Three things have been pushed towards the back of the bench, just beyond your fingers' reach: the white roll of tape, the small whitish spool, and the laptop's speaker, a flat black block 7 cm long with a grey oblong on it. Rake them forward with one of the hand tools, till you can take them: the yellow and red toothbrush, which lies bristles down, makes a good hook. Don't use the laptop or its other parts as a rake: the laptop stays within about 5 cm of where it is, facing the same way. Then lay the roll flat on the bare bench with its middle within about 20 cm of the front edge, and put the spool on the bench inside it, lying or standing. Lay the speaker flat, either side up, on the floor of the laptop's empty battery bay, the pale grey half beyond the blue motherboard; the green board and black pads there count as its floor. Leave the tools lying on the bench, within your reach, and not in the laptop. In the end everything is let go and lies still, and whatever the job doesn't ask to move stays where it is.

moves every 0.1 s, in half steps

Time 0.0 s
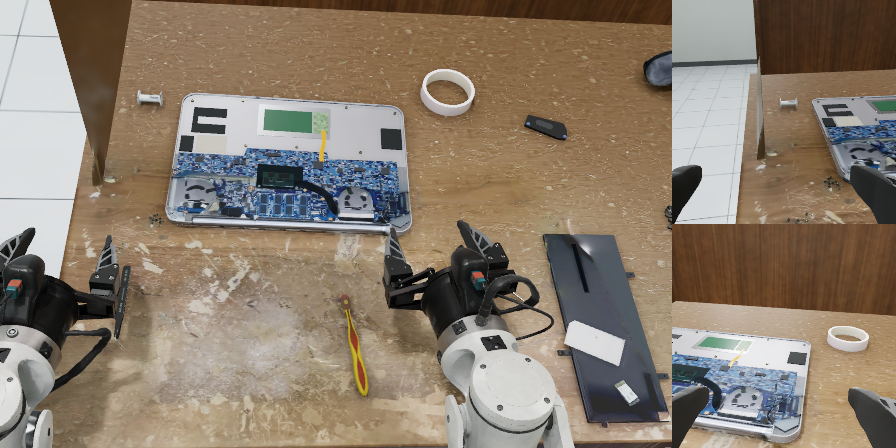C556 R547681367481524595598499520083e568675227 L443685359505528596600502494083e444676219

R492510483494500499495
R487522465490500499495
R479530448486500499489
R476536440482500498491
R477530446484500497500
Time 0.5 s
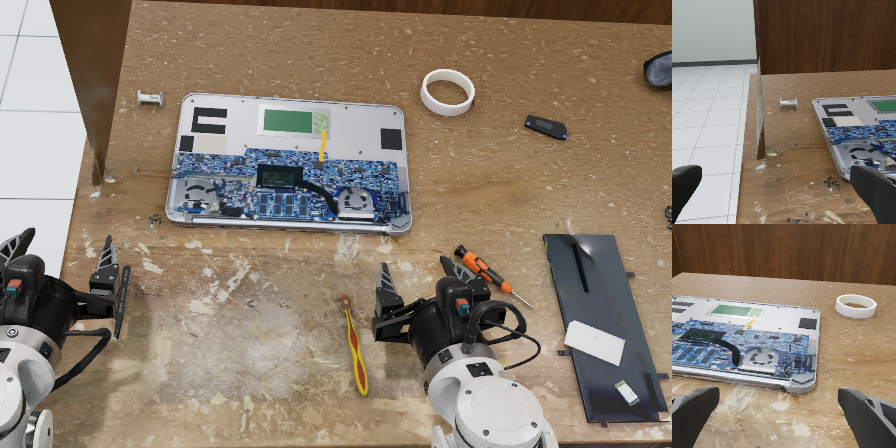C556 R543687356482535592598499520071e567672220 L443685359505528596600502494083e444676219

R479530448484500497491
R477534442482500498491
R477534442482500498495
R477532442482500498490
R476534440482500498491
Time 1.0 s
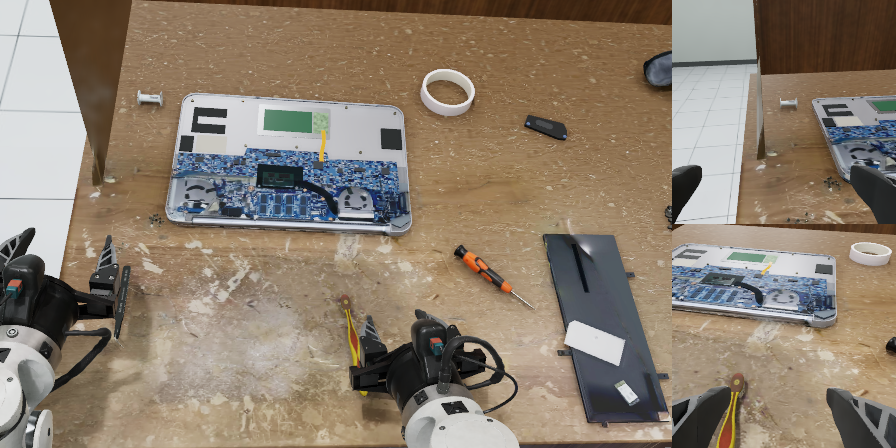C556 R538695343483548586598499519058e565668212 L443685359505528596600502494083e444676219

R475532444484500499495
R479528450486500499492
R482524457488500497492
R485520465490500497500
R487516471492500499500
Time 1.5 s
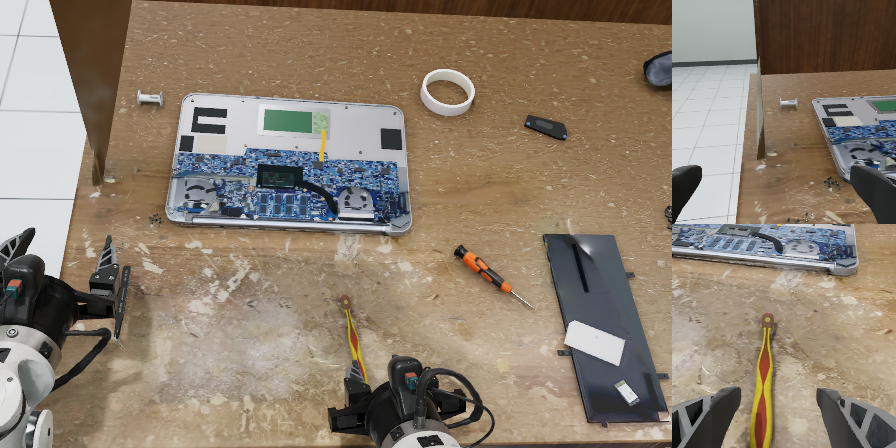C556 R533702331485559579598499519047e564664205 L443685359505528596600502494083e444676219

R492512477492500501500
R495508484
R495506488
R495506488496500498500
R495508486
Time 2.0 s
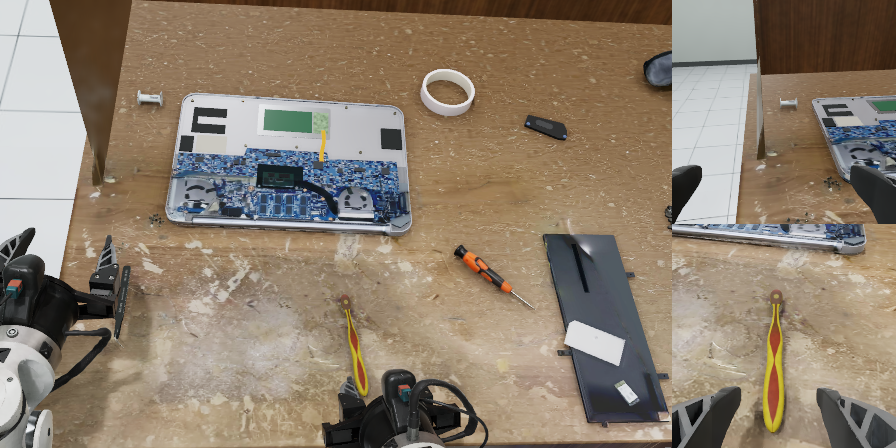C556 R532705327485562577598500520047e563662203 L443685359505528596600502494083e444676219

R493506489496500500500
R495506486
R497504490
R498502496
hold
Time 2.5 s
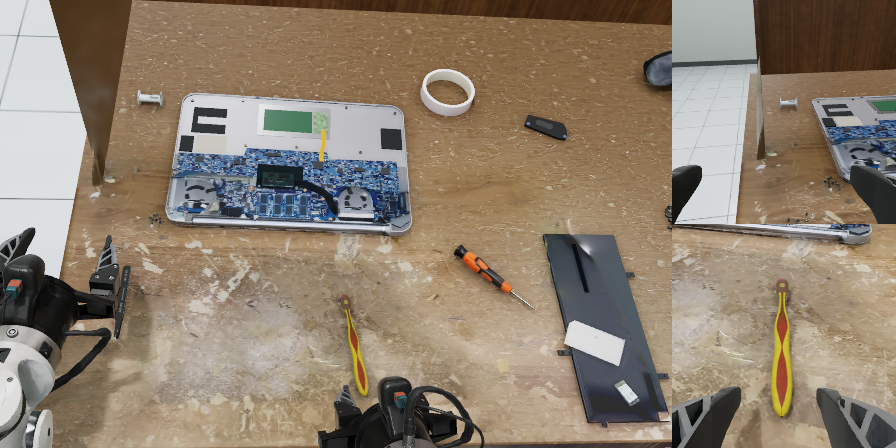C556 R531706325485564576598500520047e563662202 L443685359505528596600502494083e444676219

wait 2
R499508512
R498516522
R498514518
R499514512
R499516512498502500500
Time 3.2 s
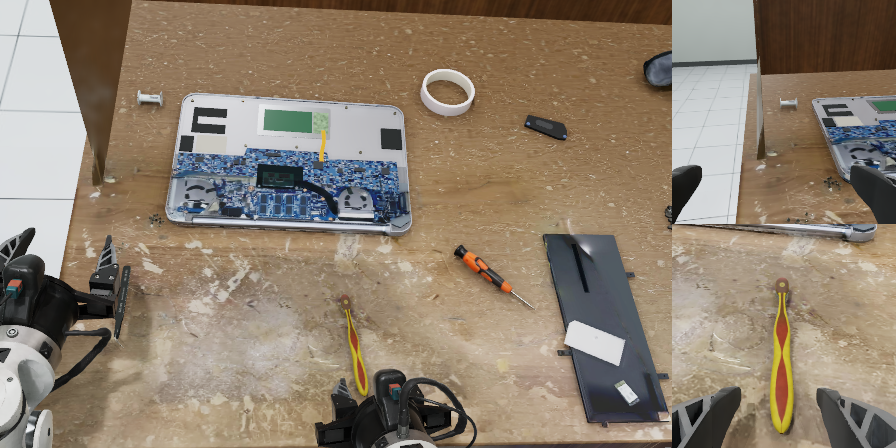C556 R531709329485564576598500519047e562664205 L443685359505528596600502494083e444676219

R499514512
R501512510
R501510508
R501512506
R500514504
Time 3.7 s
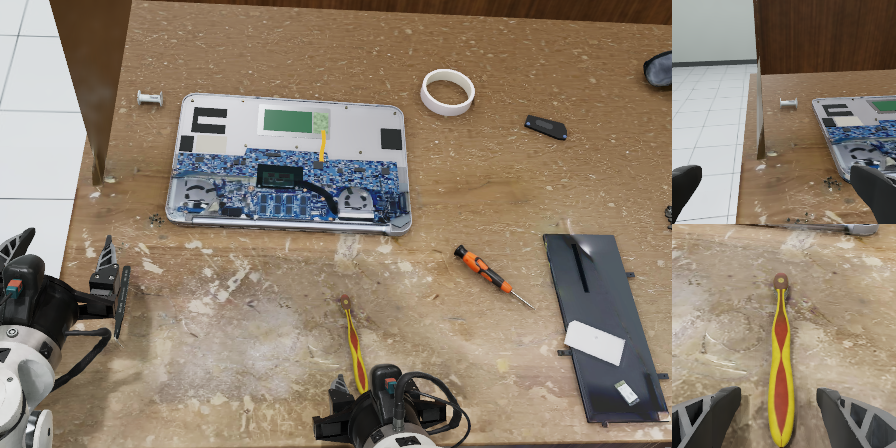C556 R530712331485564575598500519047e561666208 L443685359505528596600502494083e444676219

R502514502
R502508502500500500460
R500502502500500500460
R500500502500500500469
R500500500500500500487
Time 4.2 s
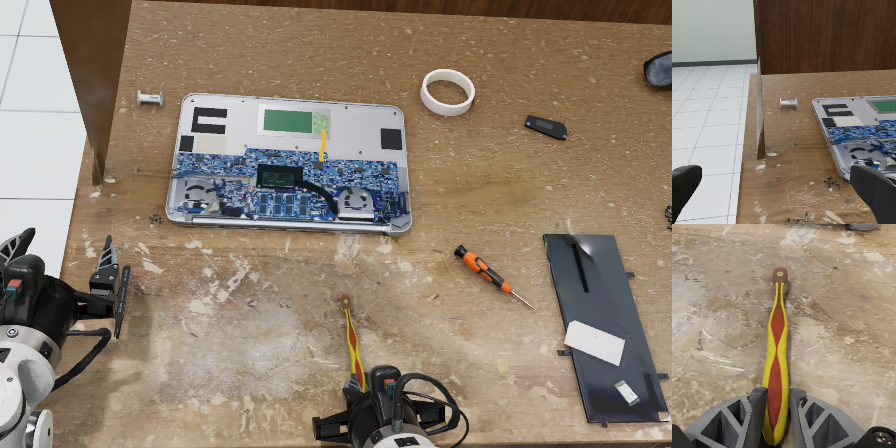C556 R530713331486564576598500519014e561666208 L443685359505528596600502494083e444676219

R500502500500500500488
R502502500500500500488
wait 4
R500478504498500504490
R499454508497500506490
R510436539497502508490
R518434567497504508490
R525452580500506502490
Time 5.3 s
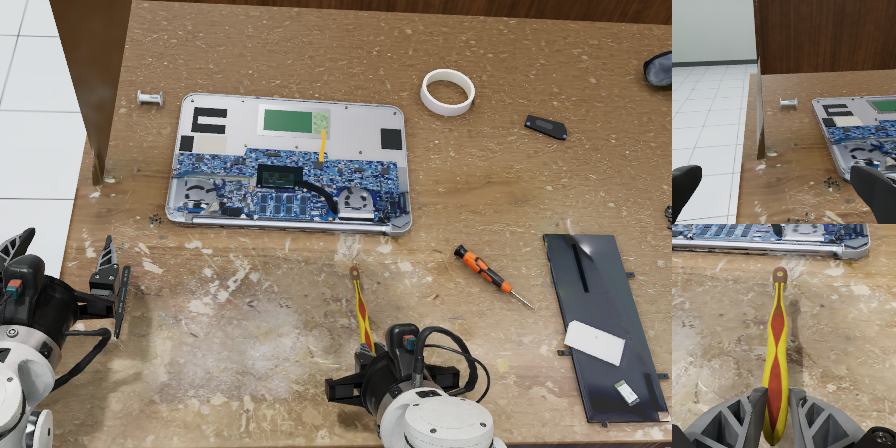C556 R533702339483566573598506517014e560672218 L443685359505528596600502494083e444676219

R525476576500506500490
R524496570498506498490
R524496570498506498490
R526498570496504496490e616504608
R529496574495502494490e590498608
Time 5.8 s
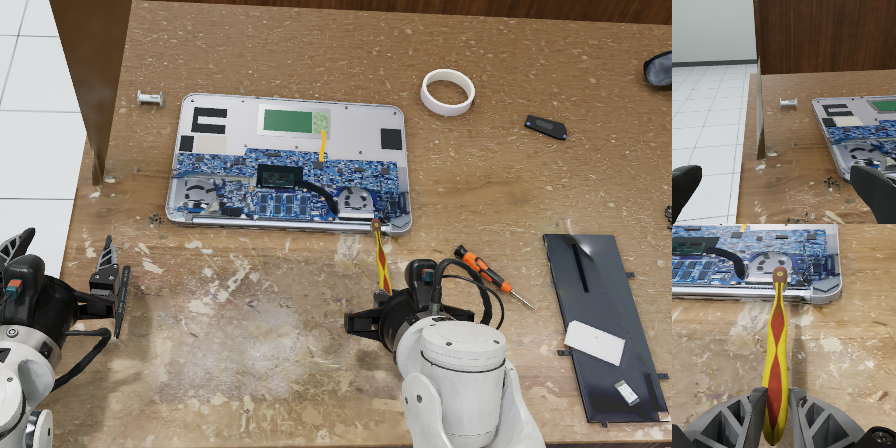C556 R539701357487568572599507512014e571677239 L443685359505528596600502494083e444676219

R531494577497504494490
R525494572498504496490
R522496568498504496490
R524496570498504496490
R522498568496504498490
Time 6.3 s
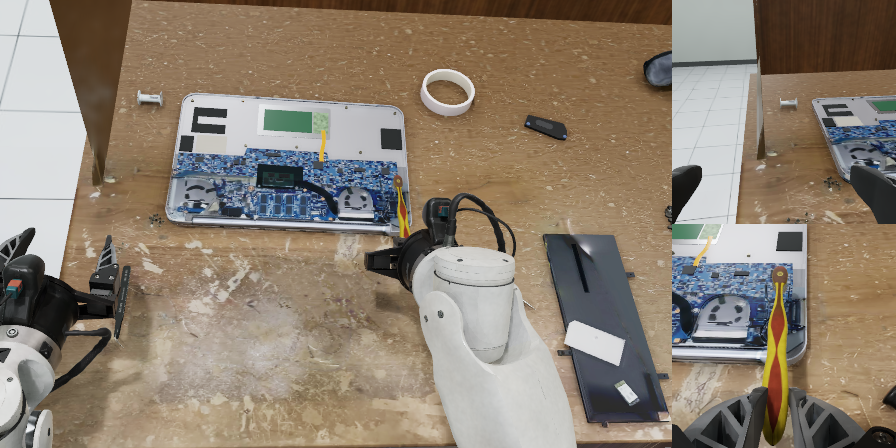C556 R545700375491570571600505507014e577675260 L443685359505528596600502494083e444676219

R526498568498506496490
R524498568498504496490
R524498568496504498490e520470570
R524496568496504498490e526464570
R528494570498506496490
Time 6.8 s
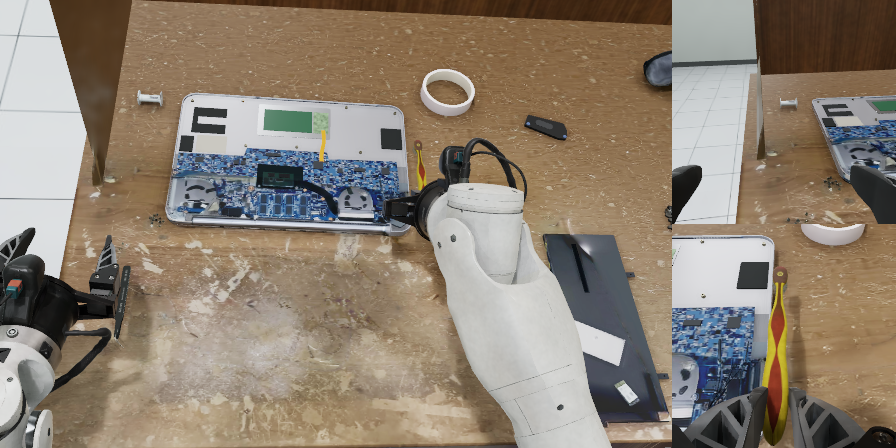C556 R552700391495572569600503503014e580670275 L443685359505528596600502494083e444676219

R524496568498506496490
R522496568e510458565
R522496568498504498490e512452565
R528496570496506496490
R522496568496504498490
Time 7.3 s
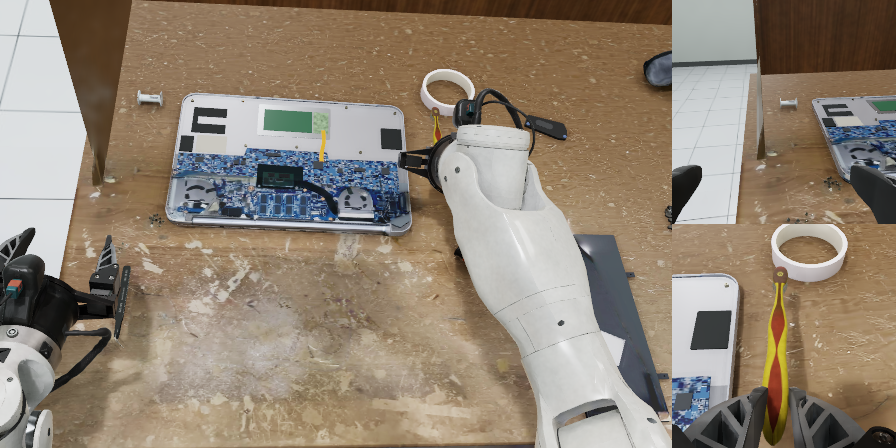C556 R558700408500574567600502498014e581660291 L443685359505528596600502494083e444676219

R514496541
R513496535500504498490
R512500539e497460538
R514496541498502498490e500454540
R517496533
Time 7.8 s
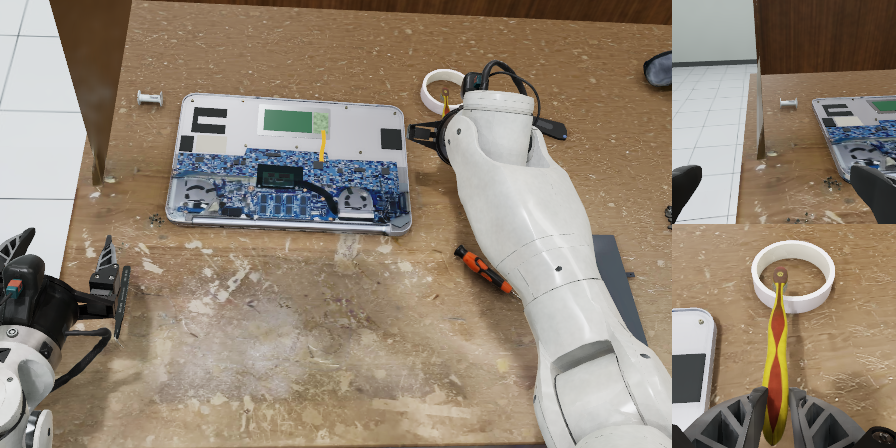C556 R562699420502575566600501496014e579651302 L443685359505528596600502494083e444676219

R511496527498502498490
R505500516
R503498514
R503500514
R505498514
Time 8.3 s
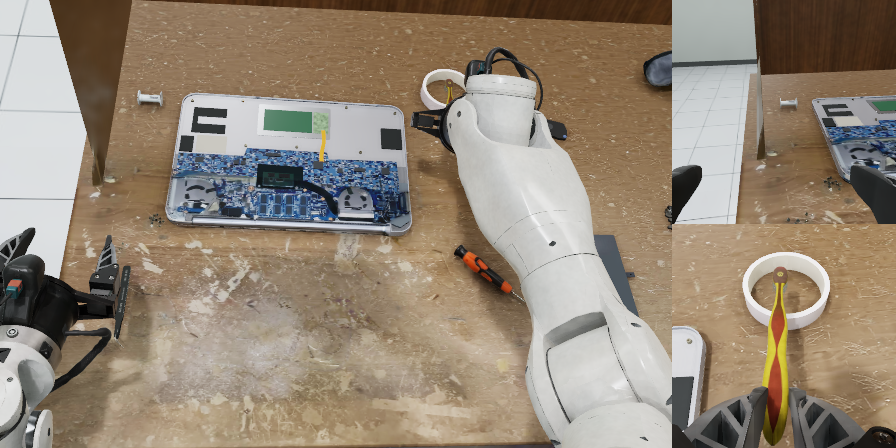C556 R564699424503576565600501495014e576647306 L443685359505528596600502494083e444676219

R505498514500502498490
R503498516e495474516
R501498514e497474516
R509498507
R504500502
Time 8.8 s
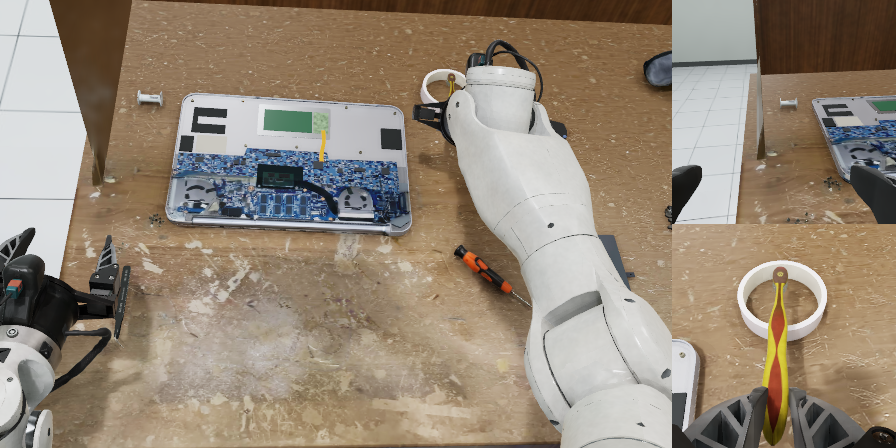C556 R564699427504576565600500494014e576643309 L443685359505528596600502494083e444676219

hold
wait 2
R504516498498498500490
R510534495498496500490
R512534481500496500490
R511524469
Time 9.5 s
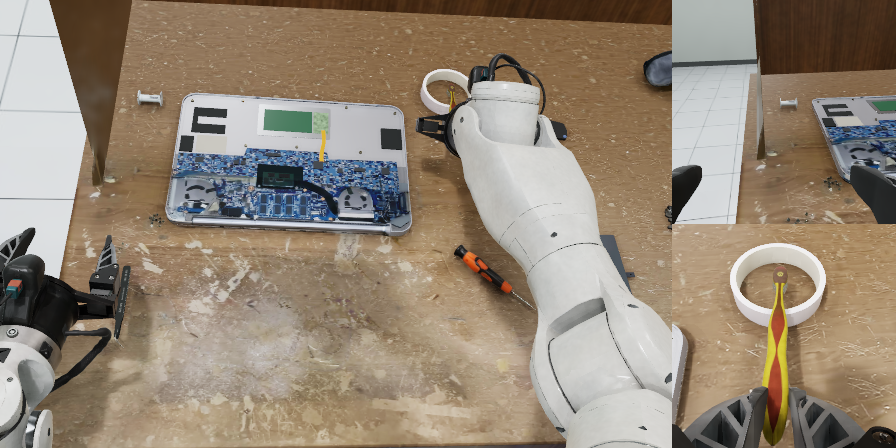C556 R566703425502576565600500496014e577644308 L443685359505528596600502494083e444676219

R506514453
R501504442
R500504432
R499504428
R499502442e544510458
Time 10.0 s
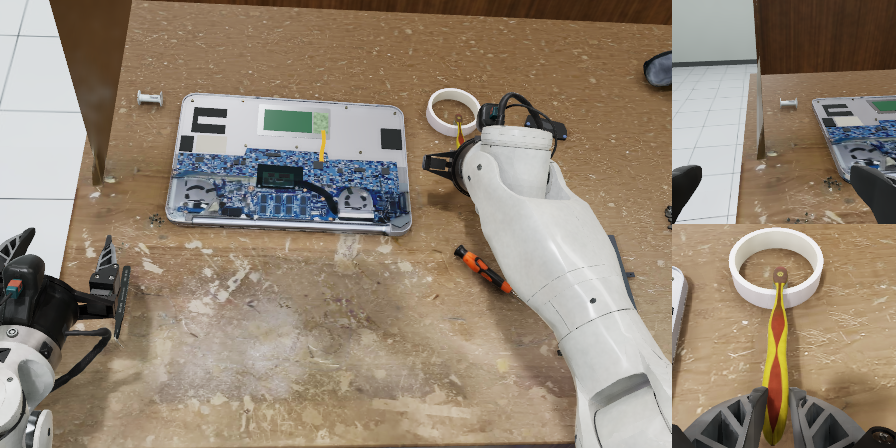C556 R568705409502576565600501496014e589653293 L443685359505528596600502494083e444676219

R501502442e544502458
R502500434
R499504442
R501502442
R504500433
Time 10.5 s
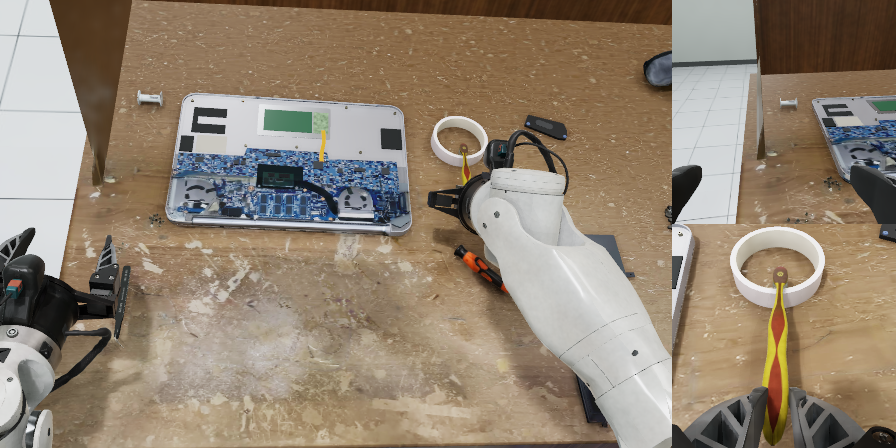C556 R569705396502576565600500496014e598654283 L443685359505528596600502494083e444676219

R503502447
R500500460e528486475
R500498460e530482475
R503480490
R500460522
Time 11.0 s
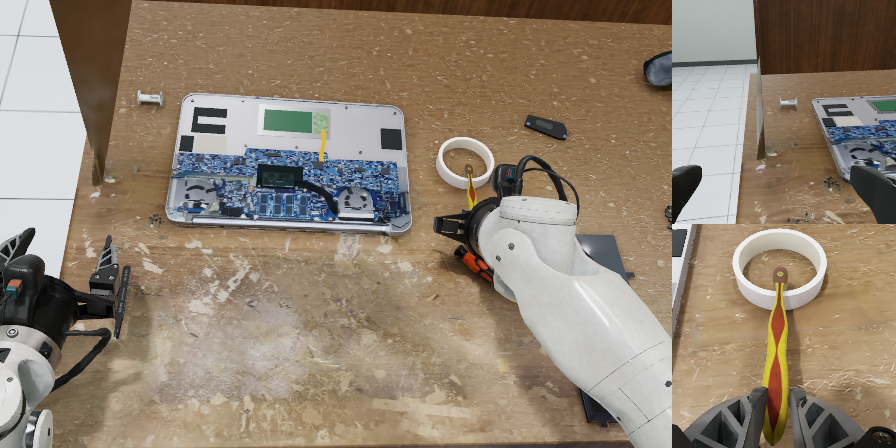C556 R570703387502576565600500497014e605651277 L443685359505528596600502494083e444676219

R522464546
R545486554502502500490
R555500553500504498490
R531502529
R531502529500504500490e500480522
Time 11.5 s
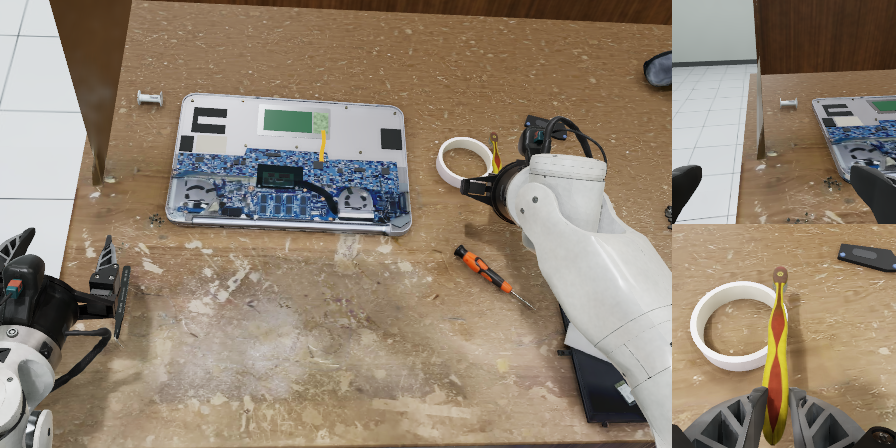C556 R578700398503576565600501495014e603648283 L443685359505528596600502494083e444676219

R540504541e497476530
R557500551500504498490
R535500533
R531504531500504498490
R542506542
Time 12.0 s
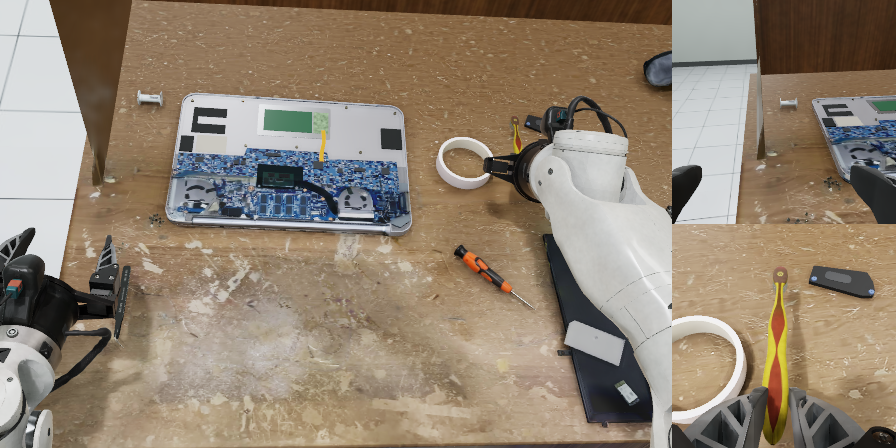C556 R589701409505575566600500493014e601645290 L443685359505528596600502494083e444676219

R553504549500504500490
R535500531
R528506526
R527512532502502500490
R533512529
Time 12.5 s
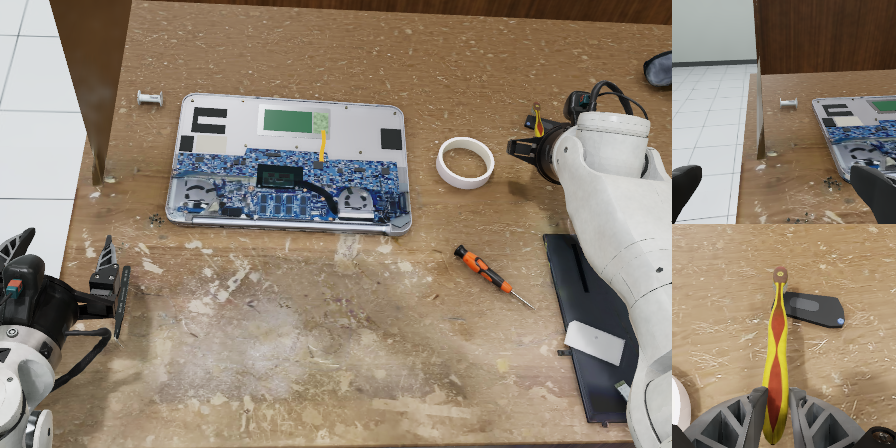C556 R597702417506575566600500491014e596641298 L443685359505528596600502494083e444676219

R524510522
R520506518
R511504511
R509504509
R507508509
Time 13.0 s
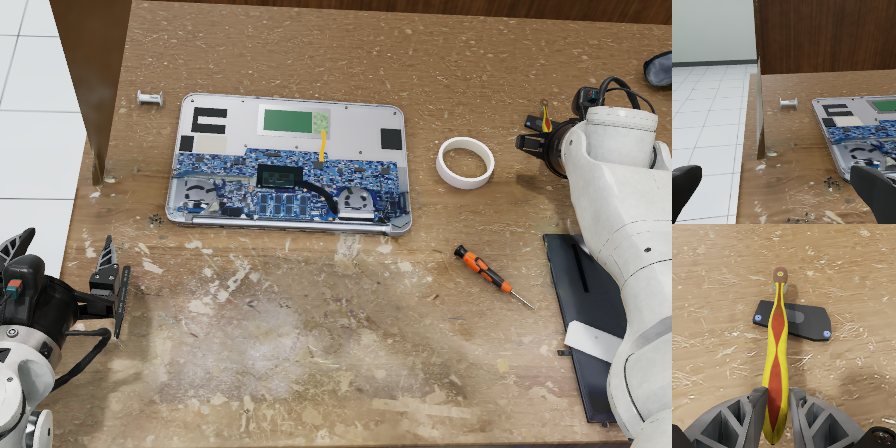C556 R602704421506575566600500490014e591639303 L443685359505528596600502494083e444676219

R509508509
R509506509
R509506509
R509506509502500500490
R507504505
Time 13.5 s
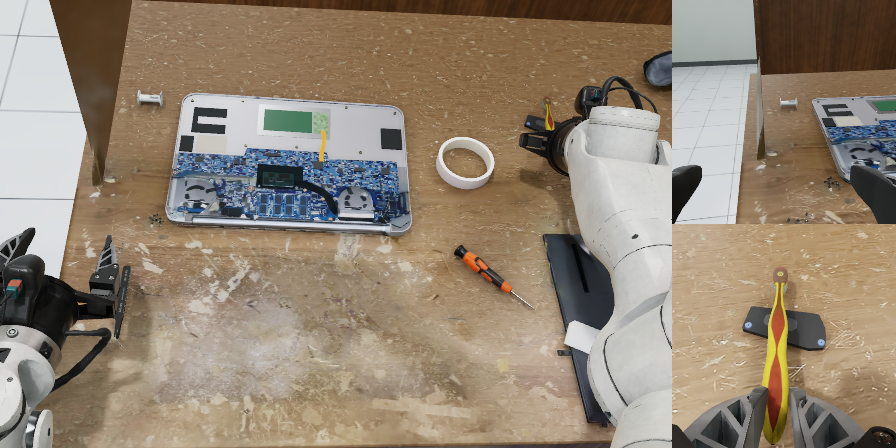C556 R603706424506574567600500491014e587637306 L443685359505528596600502494083e444676219

hold
hold
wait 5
R500512500
R502522500500498500490
R503518488
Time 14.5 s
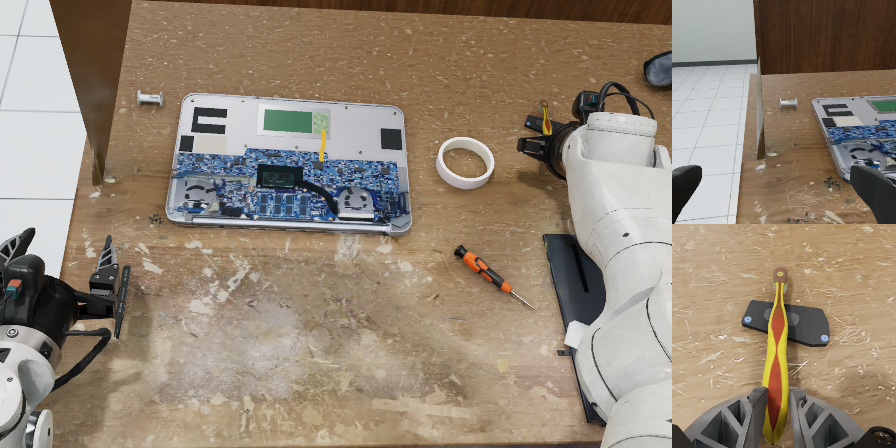C556 R603708424505574567600501492014e585637308 L443685359505528596600502494083e444676219

R506510477
R499506464
R492506455
R491504445
R488504439
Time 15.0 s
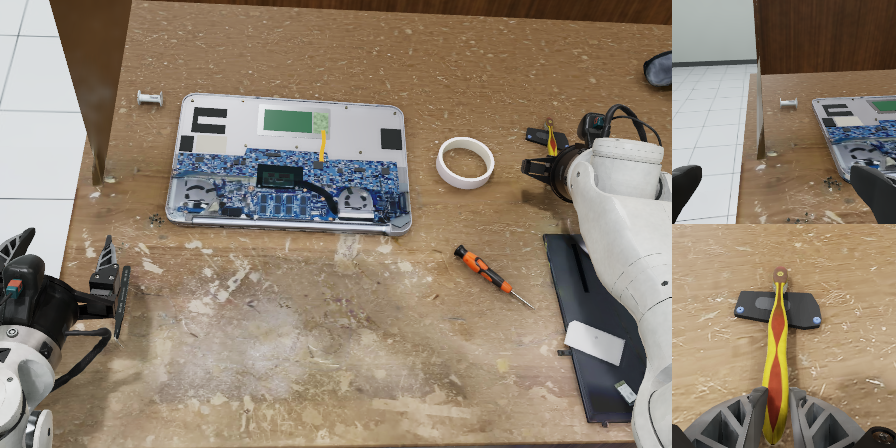C556 R604709413506574567600500491014e598642295 L443685359505528596600502494083e444676219

R490504437
R490504437
R492504436
R492502438
R494502438
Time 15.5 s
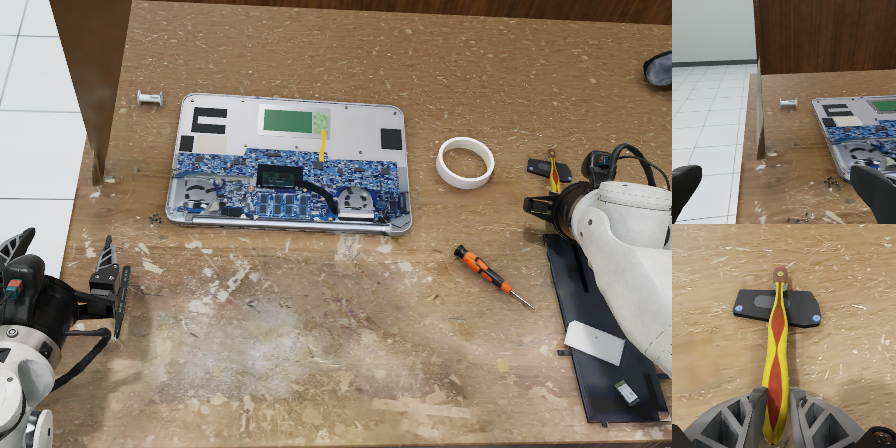C556 R603709399506574567600500491014e608643281 L443685359505528596600502494083e444676219

R494502438
R494502438e527494447
R494500438e525490447
R494500438
R494502438
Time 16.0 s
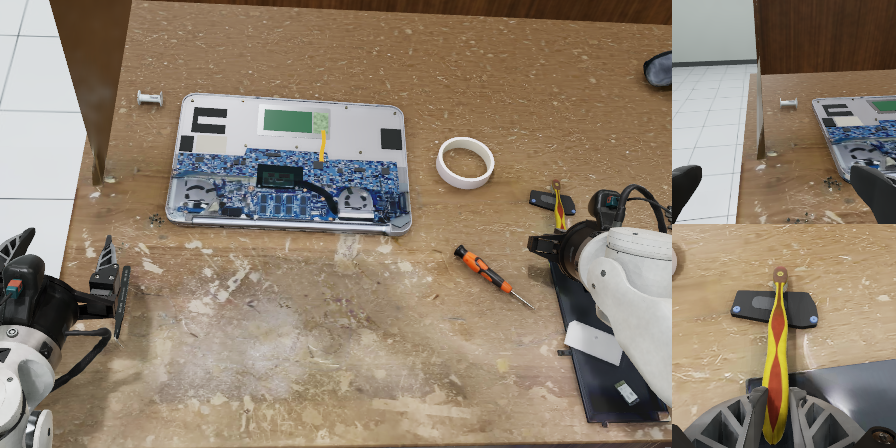C556 R602709383506574567600500491014e617638267 L443685359505528596600502494083e444676219

R488494439
R483482441
R465464451502496500490
R452454456
R437472468502498500490
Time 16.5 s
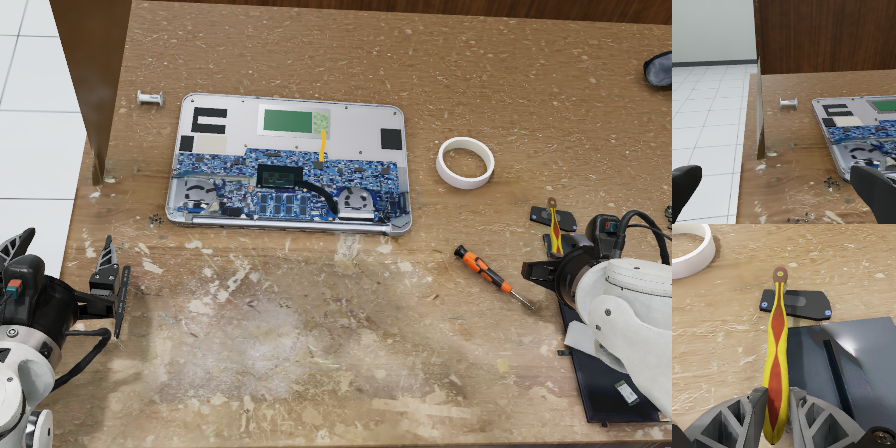C556 R595702370506573568600500491014e622628261 L443685359505528596600502494083e444676219

R428490478504496500490
R424500481
R426502483e484546501
R424502485502496500490e480554502
R424500487
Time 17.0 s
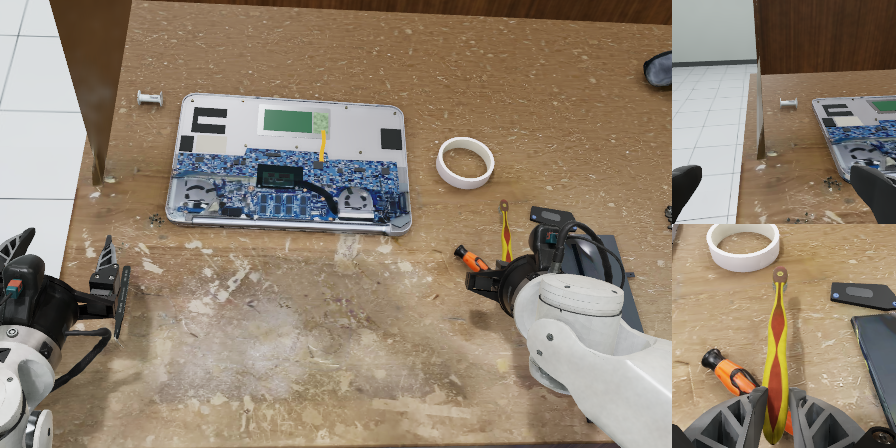C556 R576701366505571570600500493014e619636261 L443685359505528596600502494083e444676219

R453502490
R451502490
R441502489502496498490
R422504485502494502490
R455500490
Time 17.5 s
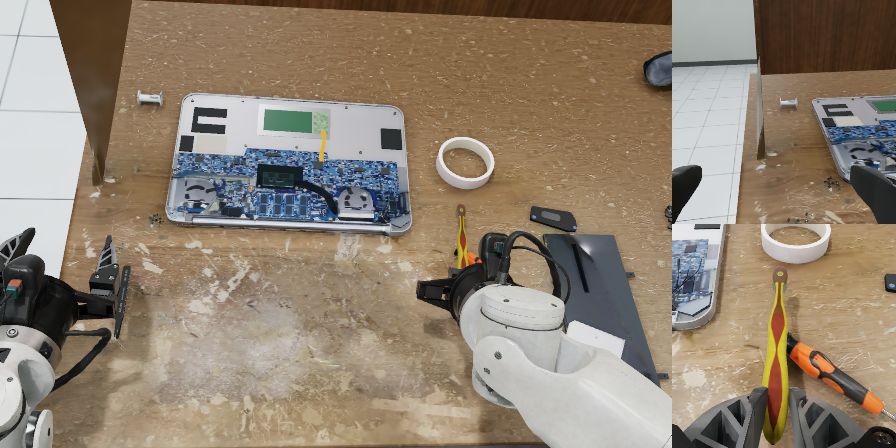C556 R562702364503570571600500495014e613646263 L443685359505528596600502494083e444676219

R453500490
R441502489500498498490
R422504483500494500490
R453500490
R453500490502498500490
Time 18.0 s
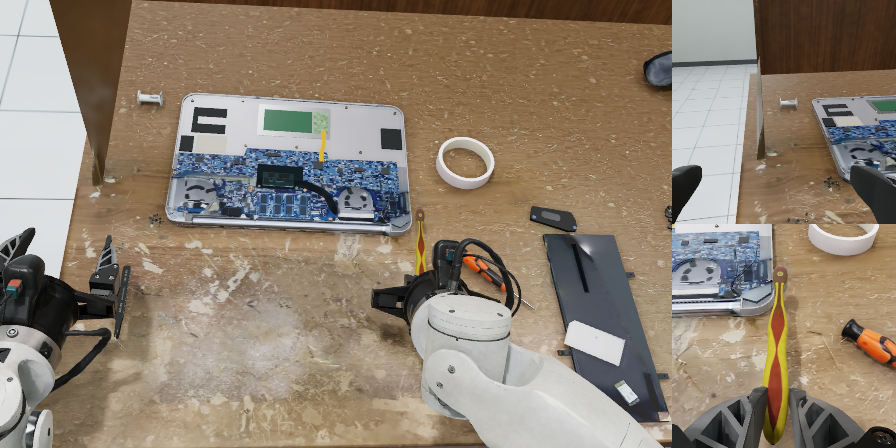C556 R549703361502570571600500497014e608654265 L443685359505528596600502494083e444676219

R441500489502498500490
R424504483
R457500492e468532499
R455502492502496500490e466532497
R443504487
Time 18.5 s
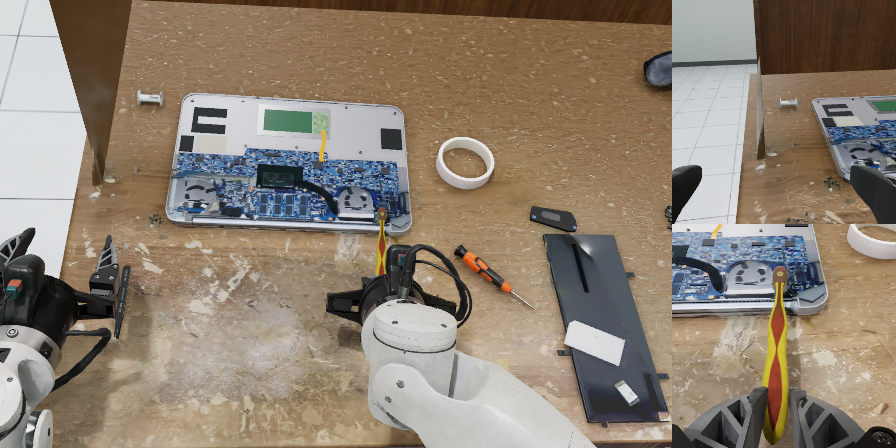C556 R536702360501568573600500498014e598662267 L443685359505528596600502494083e444676219

R428508480500496500490
R457504490
R457504492
R443502491502498498490
R426504485e435536496
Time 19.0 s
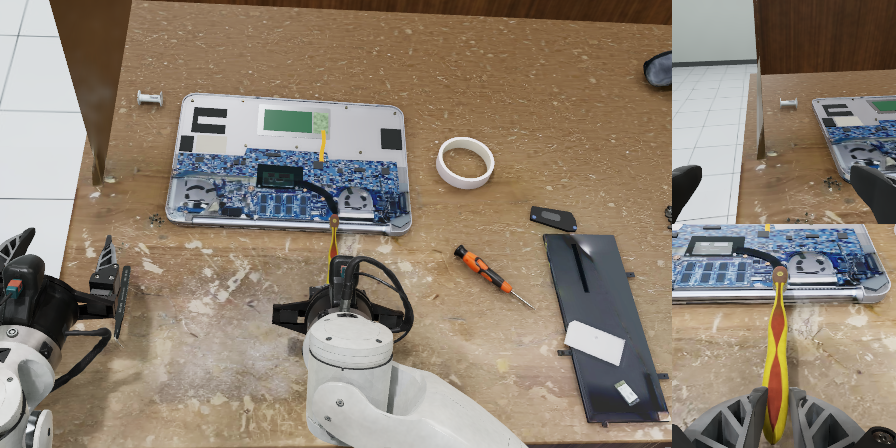C556 R519703356499567574600500501014e586669269 L443685359505528596600502494083e444676219

R459504490e455526486
R459508488
R447506491502500498490
R428506484
R459504490500498500490e456518484
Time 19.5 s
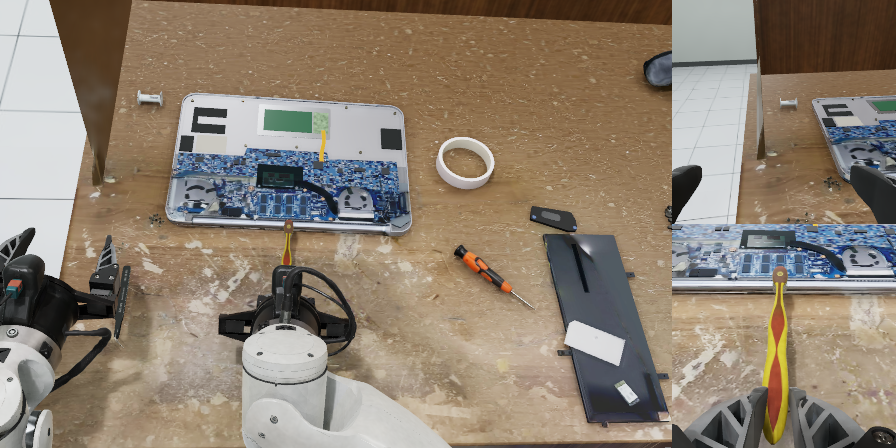C556 R505704353498566575600500502014e573675269 L443685359505528596600502494083e444676219

R457502492502498500490e452518478
R447508487
R438508484498496500490
R459504492
R474512496502500500490e466510477
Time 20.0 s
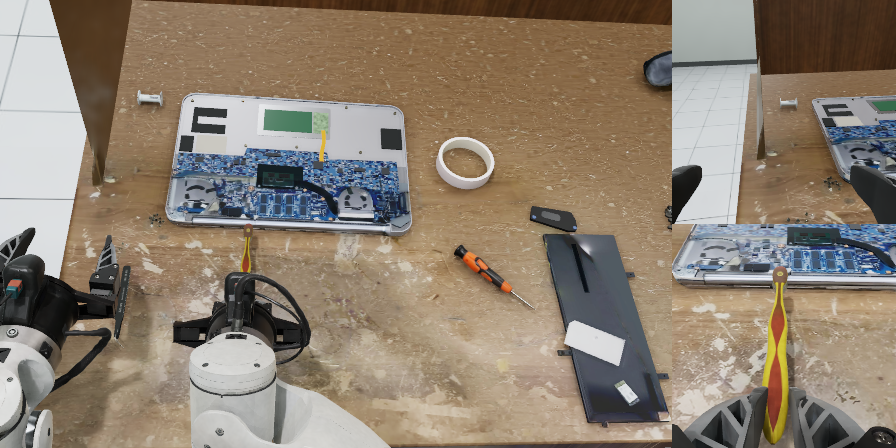C556 R493705351497566575600500504014e563677267 L443685359505528596600502494083e444676219

R478520496e469510469
R483530488498500500490
R489522495
R489514495
R496512496500498498490e488504481
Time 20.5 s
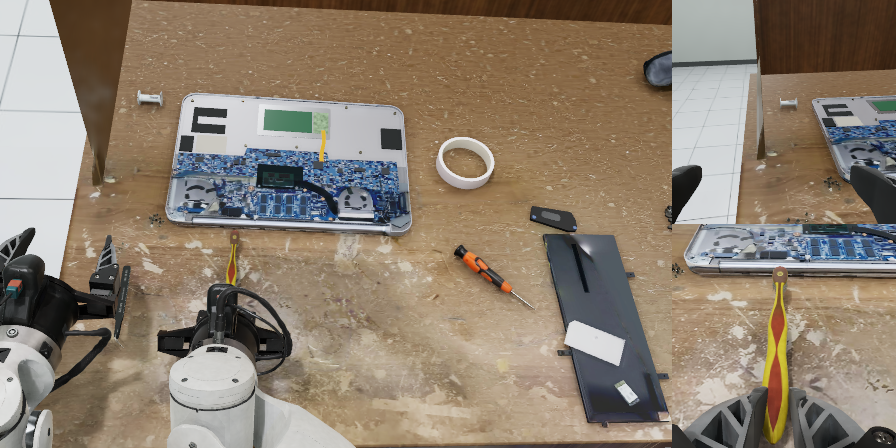C556 R489709351497564577600500504014e558679263 L443685359505528596600502494083e444676219

R500514498e490504479
R504522496
R504518500500502500490
R502514500
R502510498
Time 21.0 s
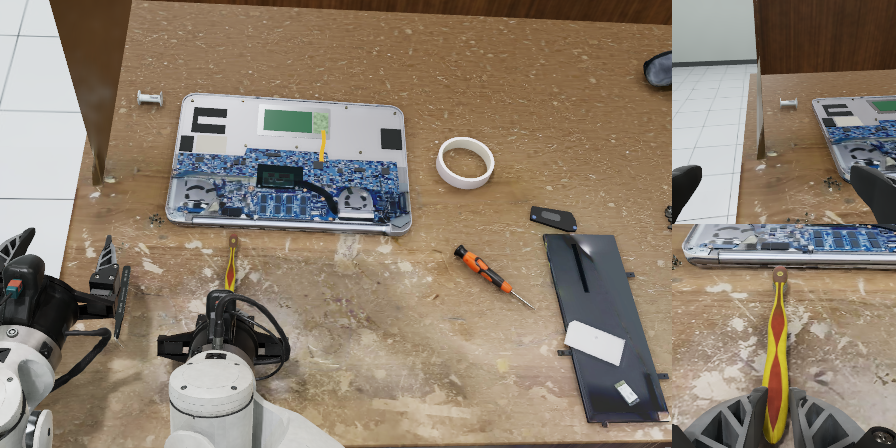C556 R489712351497564577600500504014e557679261 L443685359505528596600502494083e444676219

R502506498
R502504498
R502504498
hold
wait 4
R500500500500500500522
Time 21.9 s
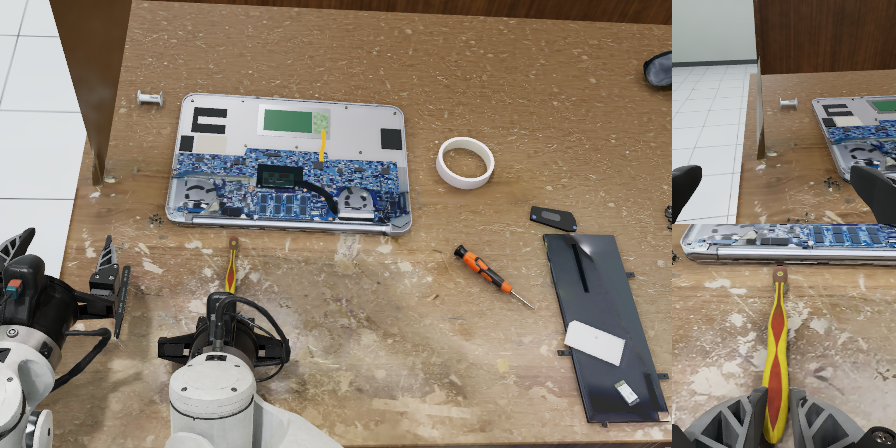C556 R489713350497564577600500504014e557679261 L443685359505528596600502494083e444676219

R500500500500500500522
R500500500500500500516
hold
hold
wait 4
R500470500498500500500
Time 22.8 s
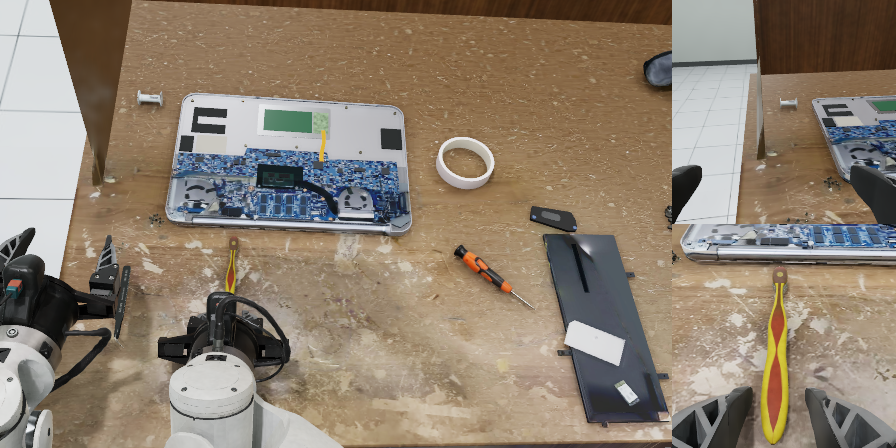C556 R489712350497565576600500504034e556679261 L443685359505528596600502494083e444676219

R500442502494500499500
R520436518492500501500
R541446534492502503500e486500497
R547456536494504501500e486500495
R547478534
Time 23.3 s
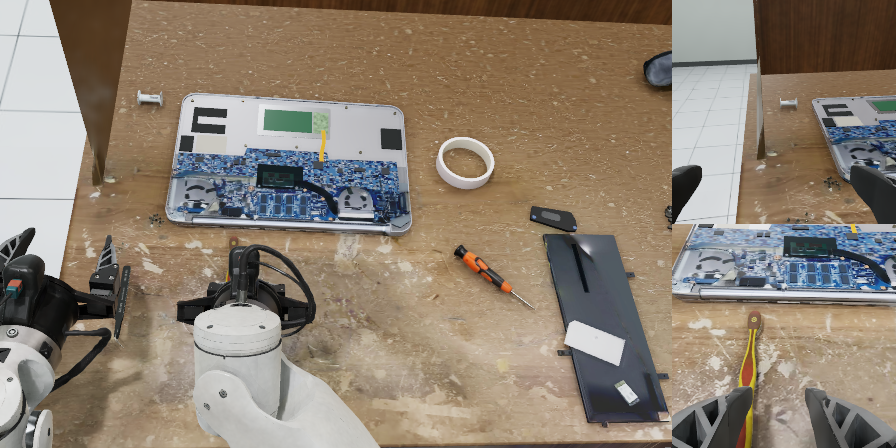C556 R496701355497570572600500504034e554679261 L443685359505528596600502494083e444676219

R556494539496502500500
R564496544
R562492547496502500500 L502498500494500501500
R562494547 L502498500490498501500
R562494547496502500500 L502490504490498501500
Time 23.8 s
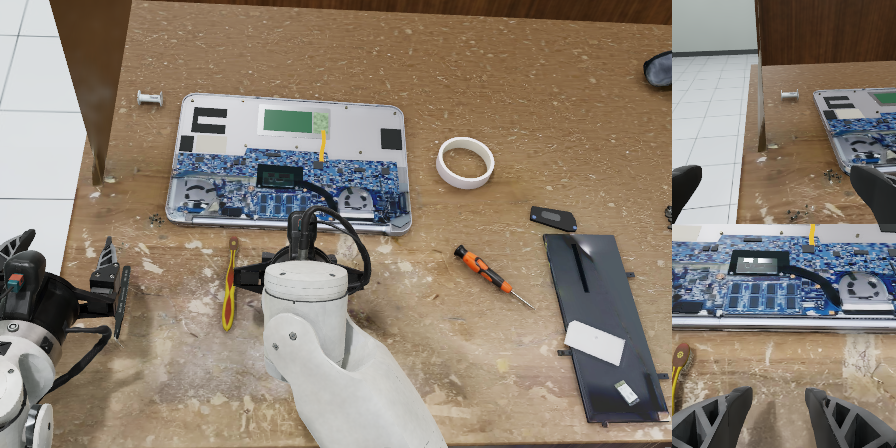C556 R510700365497573568600500504034e560678266 L443685359504533594600502495083e444677221

R564498544e546484540 L504492502484498499491
R564496546496504498500e554480545 L506488503480498500491
R564494546 L506484503480498500500
R562492547498502500500 L506484503480498500494
R564496544494502501500 L508486503480498500494
